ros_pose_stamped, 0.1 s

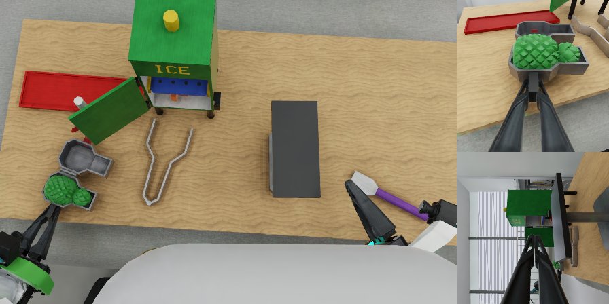R 238 -136 180, 85 53 0, 0 0 -100, 2. L 217 286 69, 90 -34 -26, -35 -94 0, 8. Camera 131 24 811, 24 0 -97, 1 -100 0
right_pose: {position: {x: 0.2383, y: -0.1363, z: 0.1797}, orientation: {x: -0.620, y: 0.342, z: -0.342, w: 0.617}}
right_gripper: {position: 0.0019}
left_pose: {position: {x: 0.2169, y: 0.2860, z: 0.0687}, orientation: {x: 0.782, y: -0.141, z: 0.598, w: 0.108}}
left_gripper: {position: 0.0079}

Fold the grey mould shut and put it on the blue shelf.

right_pose: {position: {x: 0.2391, y: -0.1192, z: 0.1787}, orientation: {x: -0.635, y: 0.315, z: -0.315, w: 0.632}}
right_gripper: {position: 0.0000}
left_pose: {position: {x: 0.1986, y: 0.2634, z: 0.0745}, orientation: {x: 0.787, y: -0.155, z: 0.580, w: 0.146}}
left_gripper: {position: 0.0000}
